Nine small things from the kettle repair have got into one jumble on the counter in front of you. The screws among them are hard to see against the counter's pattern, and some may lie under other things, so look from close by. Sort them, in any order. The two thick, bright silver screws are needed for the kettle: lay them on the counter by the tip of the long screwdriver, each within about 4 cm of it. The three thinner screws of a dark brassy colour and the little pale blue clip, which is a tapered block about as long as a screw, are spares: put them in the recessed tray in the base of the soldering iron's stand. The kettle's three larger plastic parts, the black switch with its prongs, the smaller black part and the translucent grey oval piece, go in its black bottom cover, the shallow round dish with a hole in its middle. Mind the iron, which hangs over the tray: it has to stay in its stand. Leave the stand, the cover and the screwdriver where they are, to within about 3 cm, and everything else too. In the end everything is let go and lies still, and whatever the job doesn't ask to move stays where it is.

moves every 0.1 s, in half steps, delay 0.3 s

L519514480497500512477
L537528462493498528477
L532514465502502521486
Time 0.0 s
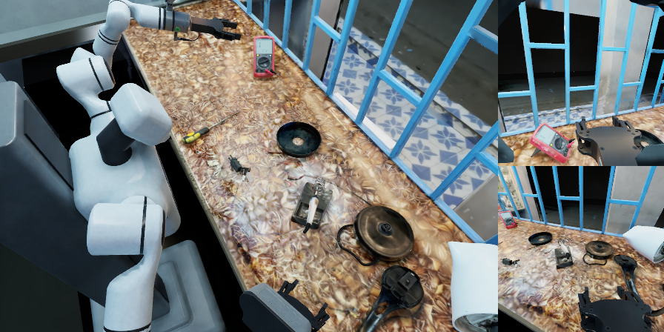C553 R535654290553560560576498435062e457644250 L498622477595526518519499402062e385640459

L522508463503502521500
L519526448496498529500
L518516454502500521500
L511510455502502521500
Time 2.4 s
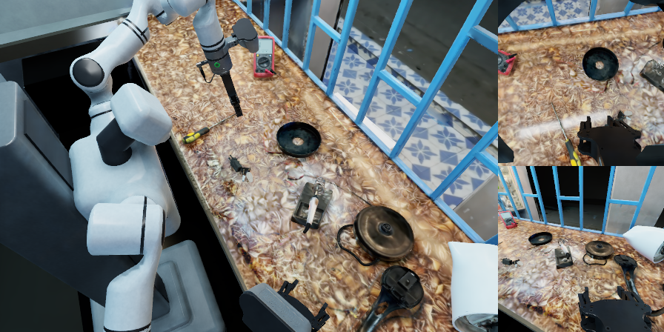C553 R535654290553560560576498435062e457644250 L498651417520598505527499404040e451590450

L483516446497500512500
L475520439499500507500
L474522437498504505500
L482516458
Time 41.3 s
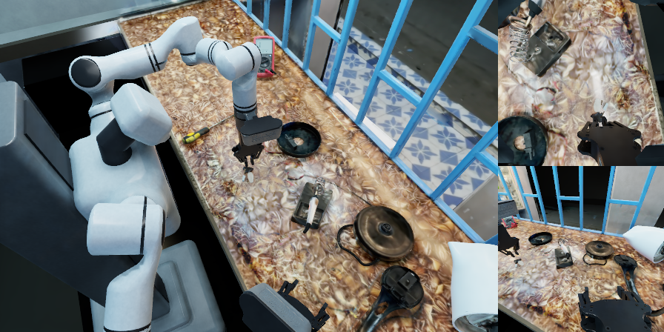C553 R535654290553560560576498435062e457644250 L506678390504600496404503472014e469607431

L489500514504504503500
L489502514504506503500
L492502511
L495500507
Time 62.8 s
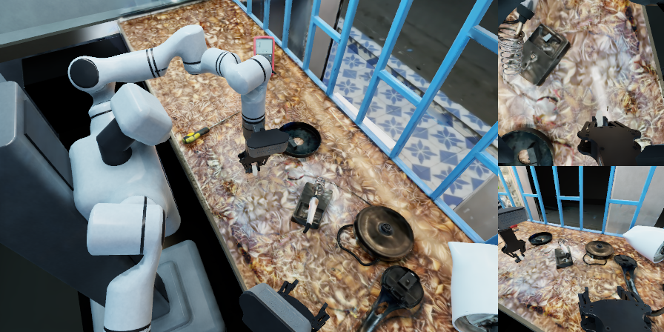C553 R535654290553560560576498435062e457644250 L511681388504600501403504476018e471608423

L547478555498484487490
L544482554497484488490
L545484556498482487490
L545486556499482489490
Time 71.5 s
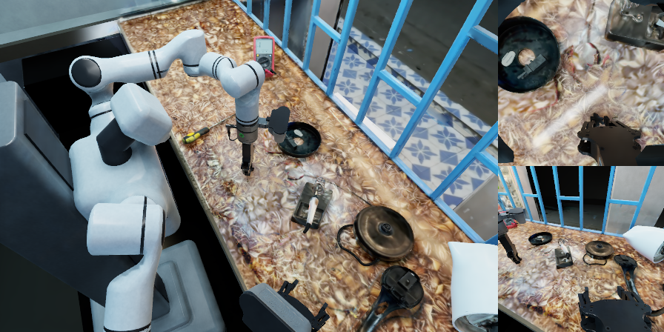C553 R535654290553560560576498435062e457644250 L505687390501600500479501402025e470614428

L509480505501502497492
L518460509502502495492
L538456519502502490490
L556464528500504487490
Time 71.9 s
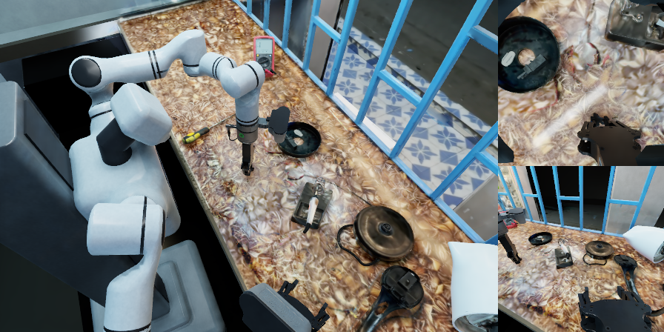C553 R535654290553560560576498435062e457644250 L506687390501600501479501402025e470613428

L564468531501504484490
L541478520501502488490
L541482520502502490490
L555480527501504488490
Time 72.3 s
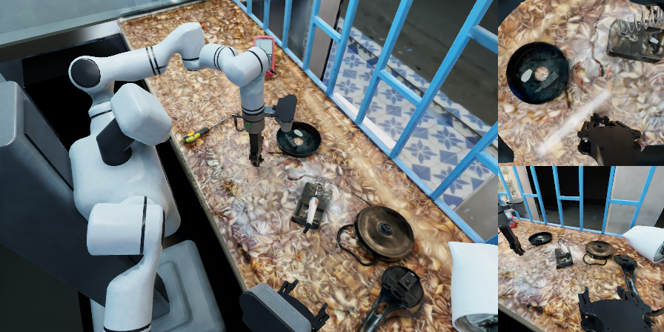C553 R535654290553560560576498435062e457644250 L514680394508600501475504403025e470609428

L565478533501504484490
L542484522501502488490
L543488524500502491490
L557490530501504488490
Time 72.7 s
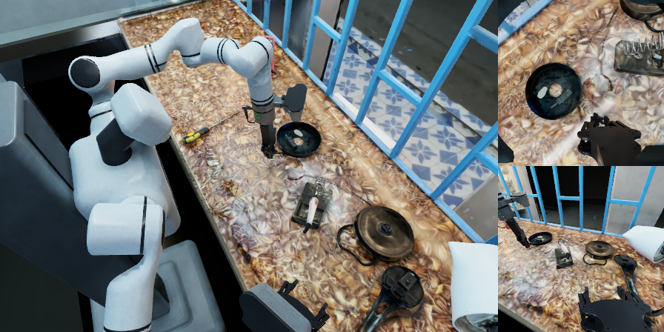C553 R535654290553560560576498435062e457644250 L525676399517599502472507404025e470606428

L566488535502502486490
L543490519502502490490
L543500519502502490490
L556506524500506487490
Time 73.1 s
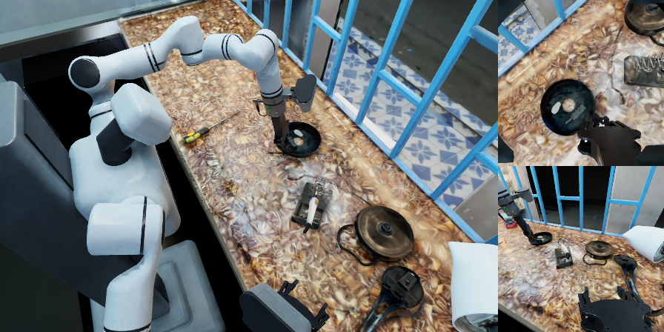C553 R535654290553560560576498435062e457644250 L535674404525597502469510405025e470606428

L557508530500502487490
L540508523500500491490
L524518513499502494490
L515526508499502494490
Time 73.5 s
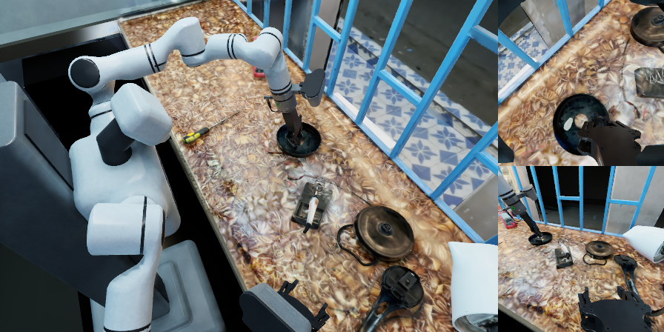C553 R535654290553560560576498435062e457644250 L546674409534594502467514407025e470606428

L510528506502502495490
L508522503
L507518501499502498490
L508516503499502498490
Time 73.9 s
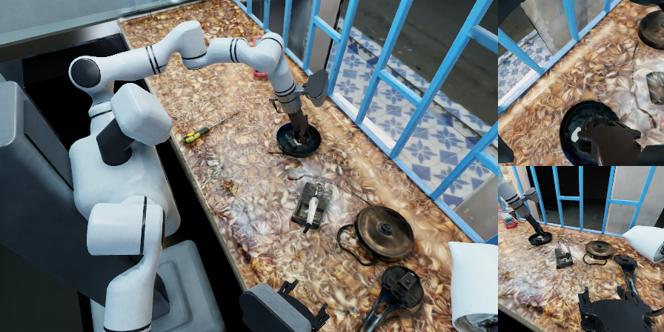C553 R535654290553560560576498435062e457644250 L552678412539592502467516407025e470609429

L506514504501500497490
L506512504
L505512502501502497490
L504510503e497516508
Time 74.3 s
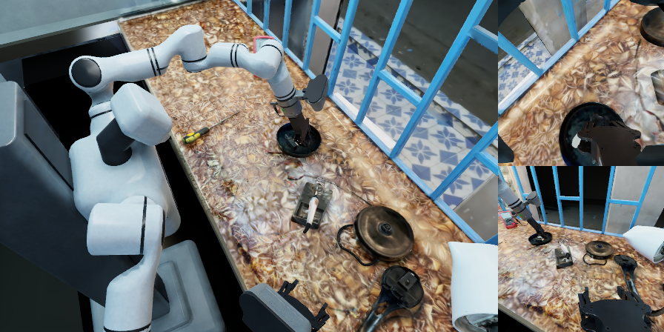C553 R535654290553560560576498435062e457644250 L553681413541591502466517408025e470612430

L500506500
L496504497
L497500499
hold
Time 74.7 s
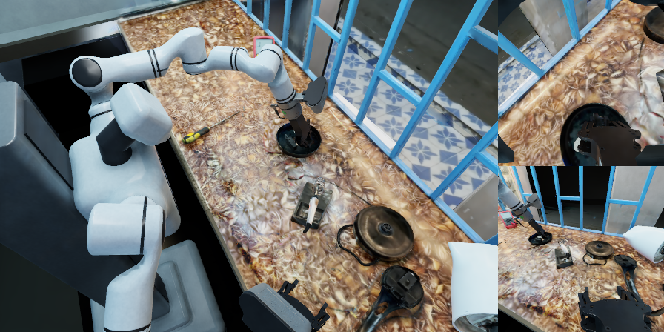C553 R535654290553560560576498435062e457644250 L555683414543590503466519408025e469614430

hold
L499498498497500499514
L500498500499500498510
L497476499501504502506
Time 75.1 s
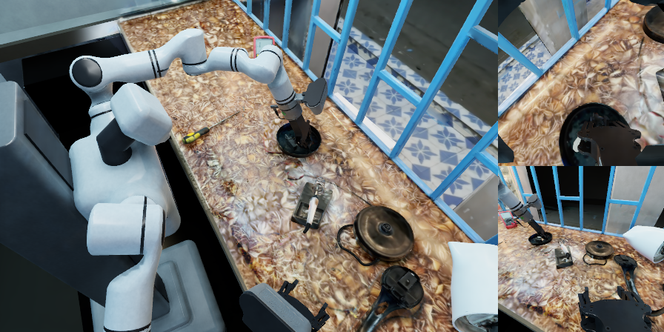C553 R535654290553560560576498435062e457644250 L554684414543590503466519408024e469614430

L496454495503510505500
L479446484503520507500
L458454474505530511500
L446470466506532513500
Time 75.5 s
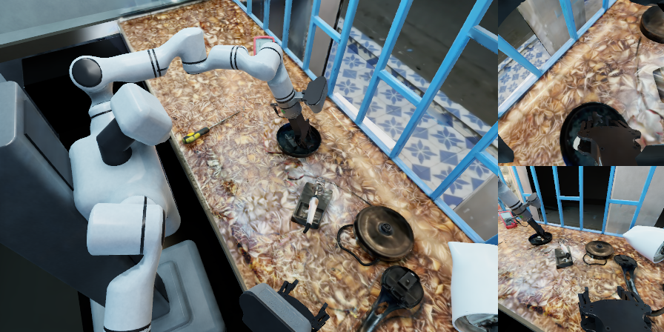C553 R535654290553560560576498435062e457644250 L554681413541591502463519409034e469613430

L442480463506532513500
L439490461506534513500
L440492463506532513500
L440498463506532513500
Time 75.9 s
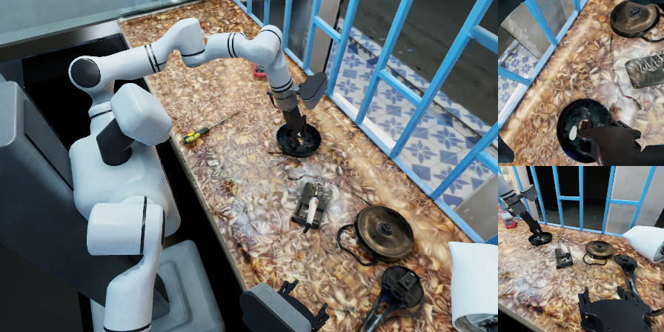C553 R535654290553560560576498435062e457644250 L545673408533594498443518420034e469607429

L440500463508532512500
L437504462508534512500
L439508461506534513500
L437512462507534514500
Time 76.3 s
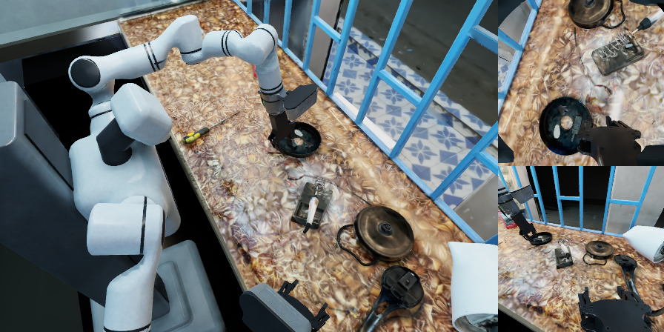C553 R535654290553560560576498435062e457644250 L532673400523597496424515436034e469606430

L437512462507534514500
L462508476504520509500
L468510480503516507500
L464512480505520506500
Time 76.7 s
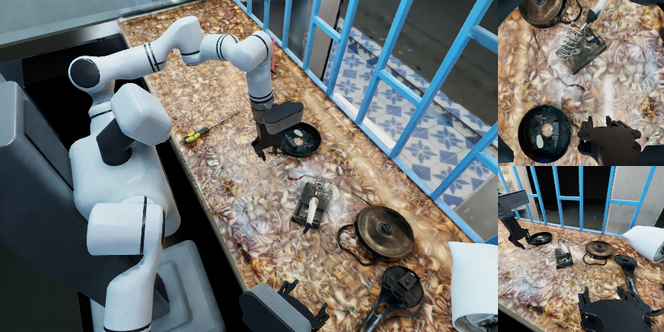C553 R535654290553560560576498435062e457644250 L520674392513599496410510457034e470606428

L462512476503522507500
L475508485503514505500
L480508490503510505500
L480510490504510505500
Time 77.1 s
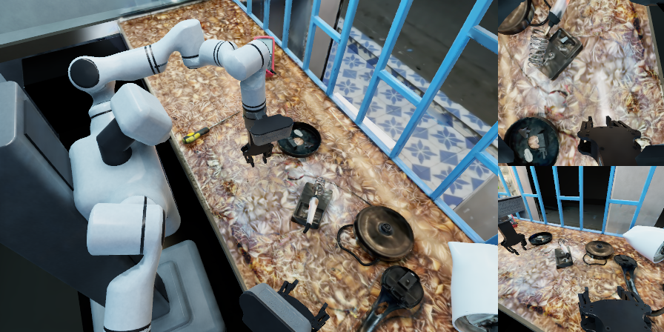C553 R535654290553560560576498435062e457644250 L512676388507600497405506471034e471606426

L481510489502510504500
L484508490502508504500
L486508494502506504500
L486508494502508504500
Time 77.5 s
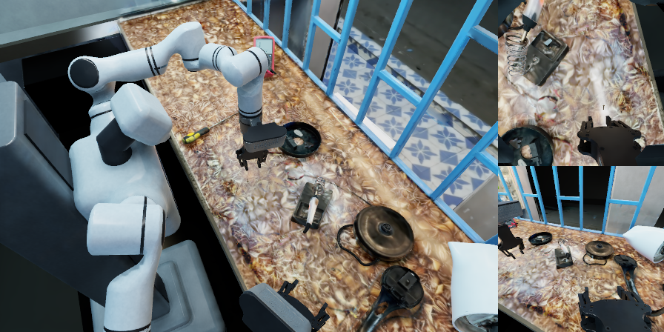C553 R535654290553560560576498435062e457644250 L508677386504600499402503478034e471607424

L486508494502508504500
L488506493501508502500
L491504495
L496502500
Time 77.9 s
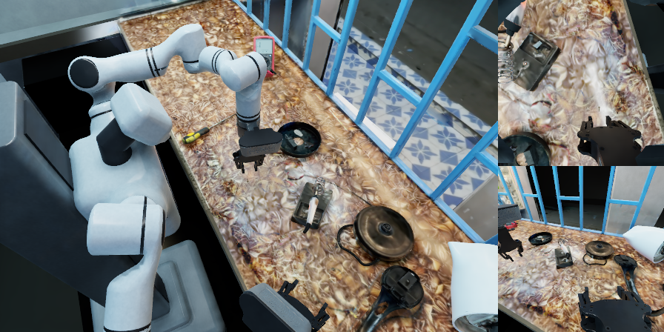C553 R535654290553560560576498435062e457644250 L506679384501600500401501483034e472607423

hold
hold
L498516492501500502492
L500526487501500502492
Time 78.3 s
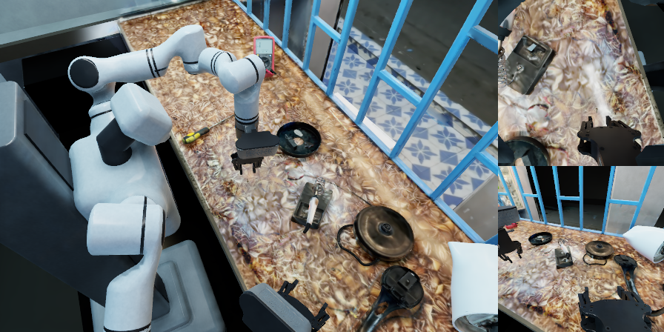C553 R535654290553560560576498435062e457644250 L505679383501600500401501486034e472608422

L501526484500500500484
L500520487499500498485
L500518491500500500490
L501514493
L502514495
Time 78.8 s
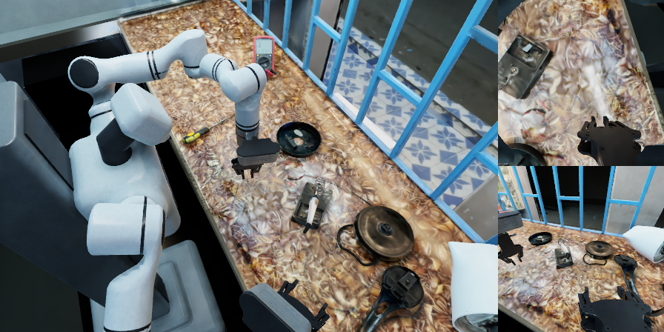C553 R535654290553560560576498435062e457644250 L505683381500600500401500486019e472610420

L501514497
L500516500
L500512500
L499506498
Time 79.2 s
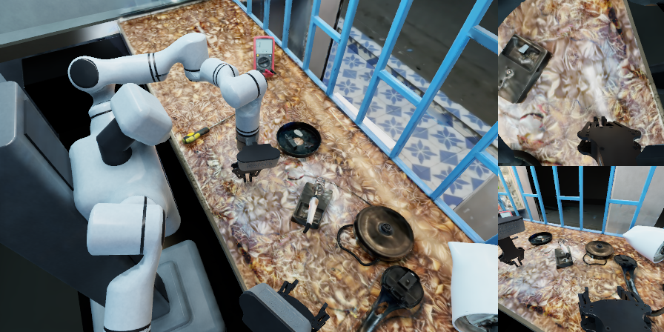C553 R535654290553560560576498435062e457644250 L505686380500600501401500486013e473611419

hold
hold
hold
L502504499499500498495
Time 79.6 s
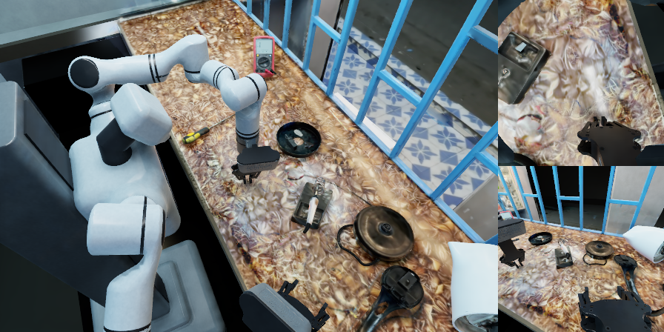C553 R535654290553560560576498435062e457644250 L505688380500600501401500486013e473613420

L502506499500500500495
L500504500500500500495
L498502501500500500495
hold
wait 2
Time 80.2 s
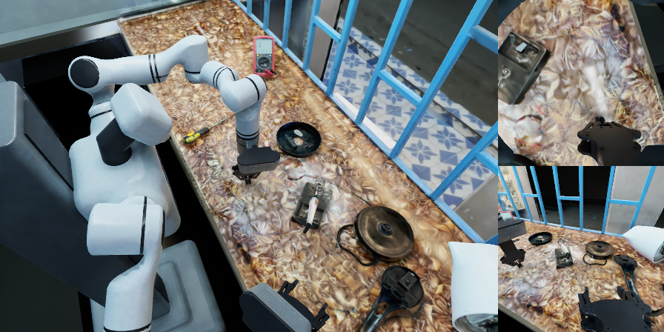C553 R535654290553560560576498435062e457644250 L505688380501600500401501486005e473613420

L506482495496494497506
L514462489493488495500
L533460477486478489500
L545470469482472486500
L551478467481472485500
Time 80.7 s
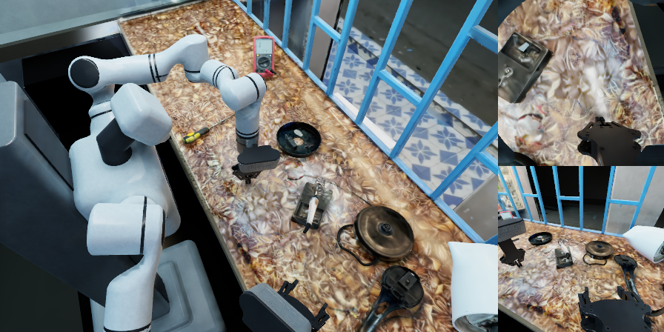C553 R535654290553560560576498435062e457644250 L506687379501600499402501483005e472612420

L551480467481472485500
L551482467481472485500
L552482466481472485500
L551484464481472485500
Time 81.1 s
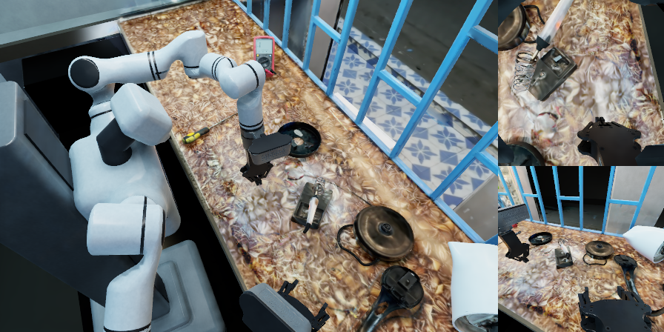C553 R535654290553560560576498435062e457644250 L514681373512599488407506463005e472611422

L549486463481472485500
L549488463481474485500
L549488463481474485500
L551492462480472485500
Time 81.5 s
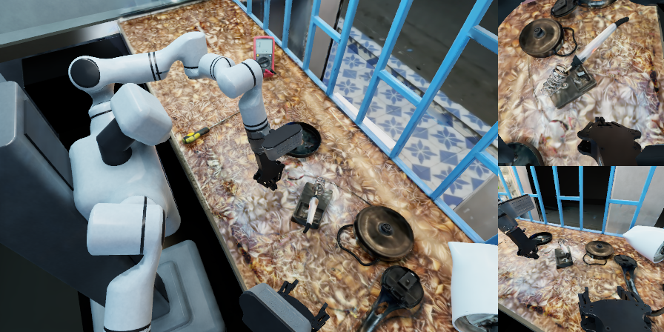C553 R535654290553560560576498435062e457644250 L525678366526594479419509442005e472613423

L550494460480472485500
L545500465482474486500
L537502466485480487500
L527504474489484490500
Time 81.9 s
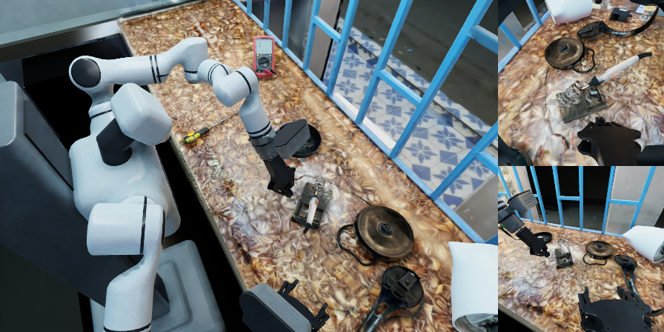C553 R535654290553560560576498435062e457644250 L535676359541587474435507424005e472617423

L520510481492488493500
L514514487495492494500
L508514489496492495500
L506512490494494496500
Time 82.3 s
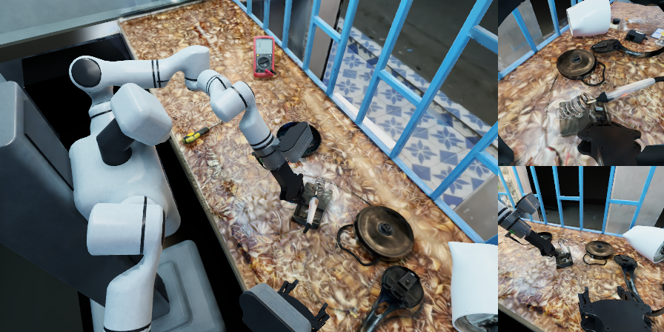C553 R535654290553560560576498435062e457644250 L543677354552581473448504414005e472621421

L509510491494496496500
L508510494496494495500
L507510492496494495500
L505508491496496497500
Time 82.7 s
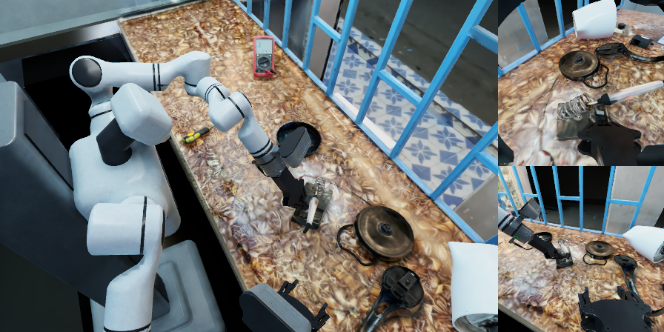C553 R535654290553560560576498435062e457644250 L545680352556579473453502412005e471624420

L505502496
L503498496
hold
hold
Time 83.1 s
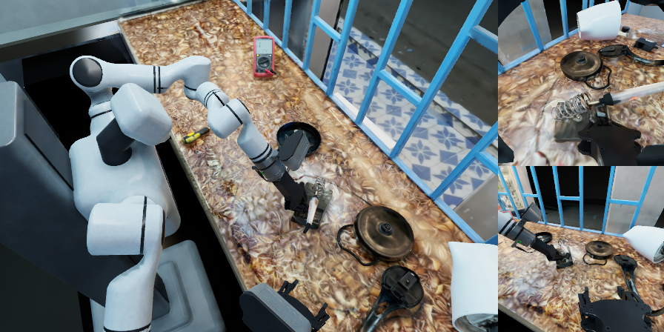C553 R535654290553560560576498435062e457644250 L546682351558577473457501410005e471627420

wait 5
L500498500500500500514
L500498500500500500507
L488480508503500507500
L477460516506500513500
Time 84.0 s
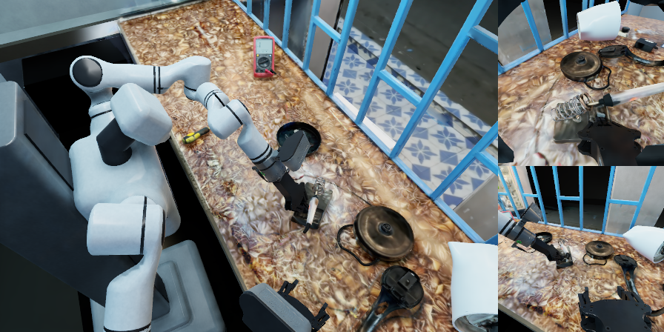C553 R535654290553560560576498435062e457644250 L546682351558577473457501410006e471626419

L468454531512498521500
L458462542519498531500
L460464542519498531500
L467470534514498524500
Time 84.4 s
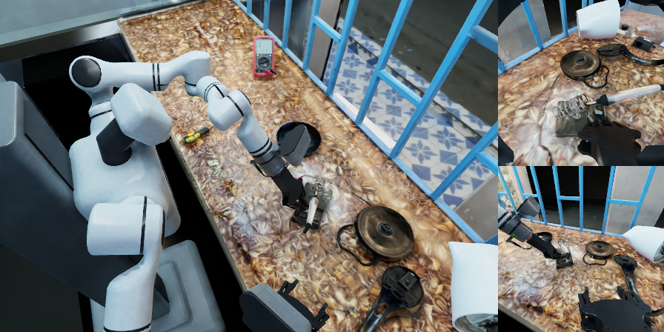C553 R535654290553560560576498435062e457644250 L542677353552581475457500410012e472621418

L473478526511498519500
L484486517506498513500
L486488513505500511500
L484490517505500511500
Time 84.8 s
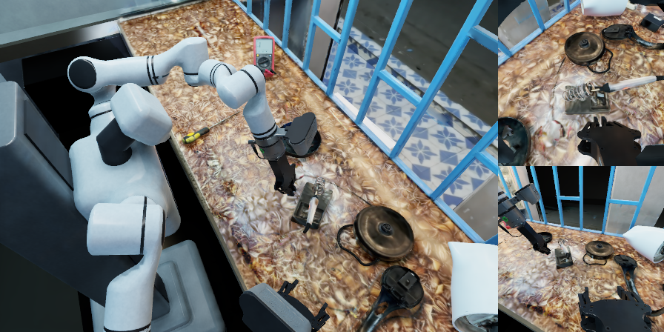C553 R535654290553560560576498435062e457644250 L534671360535593485457502410012e473609412

L484488512504500509500
L487492511506500508500
L489492510505500506500
L488494508503500507500
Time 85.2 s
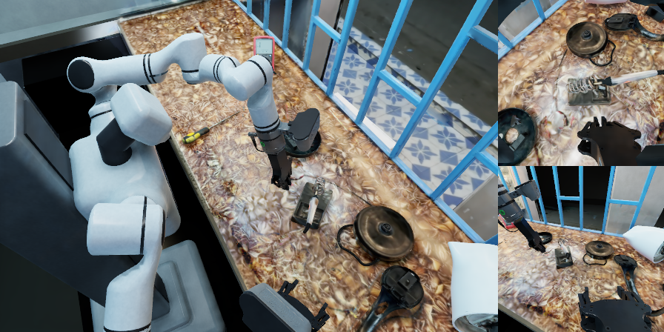C553 R535654290553560560576498435062e457644250 L531669363528596489457502410012e473605409

L486494509504500509500
L488494508503498507500
L492496502
hold
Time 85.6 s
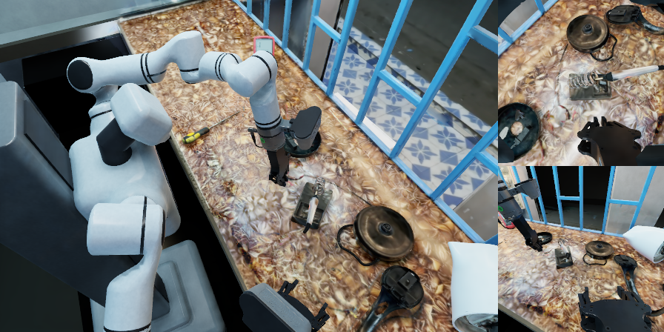C553 R535654290553560560576498435062e457644250 L529668365523597493457503410012e473602406

hold
hold
hold
hold
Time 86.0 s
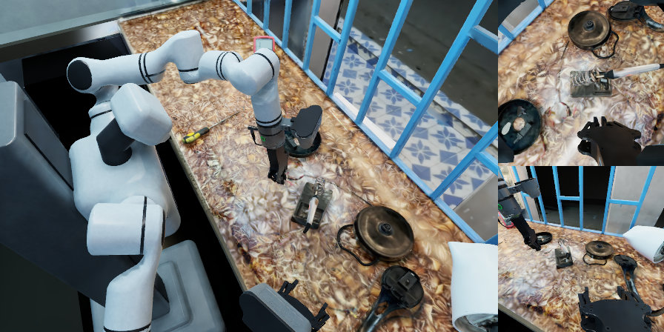C553 R535654290553560560576498435062e457644250 L528667366521598494458503409012e473601404

hold
hold
hold
hold
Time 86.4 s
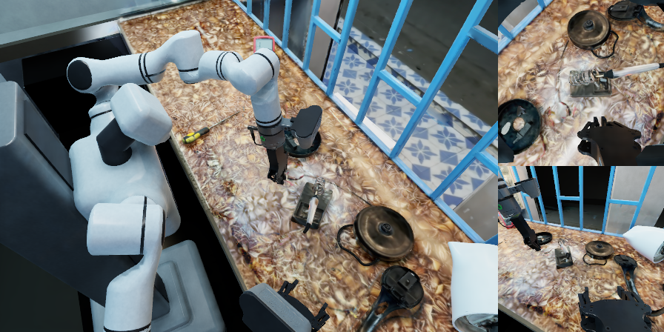C553 R535654290553560560576498435062e457644250 L528667366520598494457503410012e473601404

hold
hold
hold
hold
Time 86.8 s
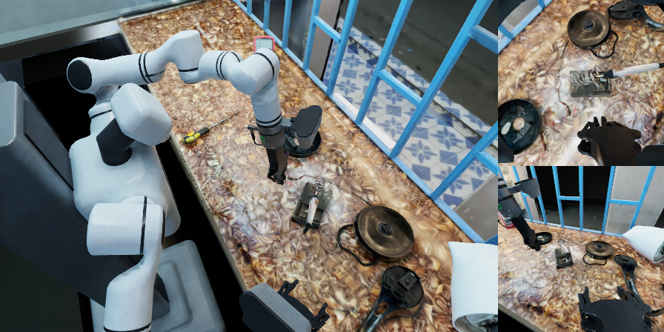C553 R535654290553560560576498435062e457644250 L528667366520598494457503410012e473601404

done
